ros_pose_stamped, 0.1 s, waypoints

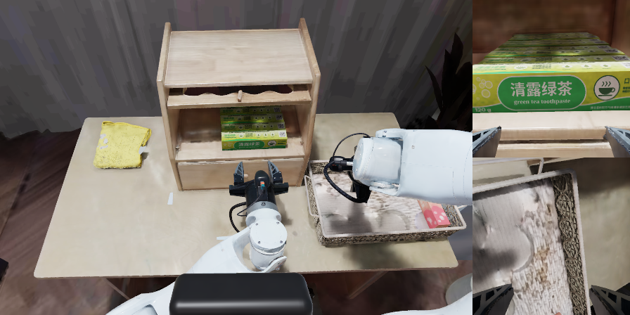R 431 -308 245, 45 -16 -88, 87 -14 47, 52. L 486 -57 195, 98 4 -21, 4 -100 0, 70. Camera 1 3 910, 58 -1 -81, -1 -100 0
right_pose: {position: {x: 0.4314, y: -0.3085, z: 0.2448}, orientation: {x: 0.744, y: 0.621, z: 0.124, w: 0.213}}
right_gripper: {position: 0.0520}
left_pose: {position: {x: 0.4859, y: -0.0565, z: 0.1948}, orientation: {x: -0.778, y: -0.014, z: -0.628, w: 0.013}}
left_gripper: {position: 0.0697}

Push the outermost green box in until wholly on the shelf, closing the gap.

right_pose: {position: {x: 0.4317, y: -0.3093, z: 0.2454}, orientation: {x: 0.744, y: 0.621, z: 0.124, w: 0.214}}
left_pose: {position: {x: 0.4406, y: -0.0614, z: 0.2014}, orientation: {x: -0.777, y: -0.010, z: -0.629, w: 0.008}}
left_gripper: {position: 0.0699}
